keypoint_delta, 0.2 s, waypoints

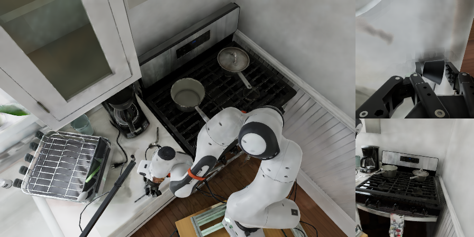R -142 1179 181, -30 92 -27, 53 -8 -85, 39. Camera 1198, 0 90 44, 100 0 0

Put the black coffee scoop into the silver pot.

R500498501521498464479503531
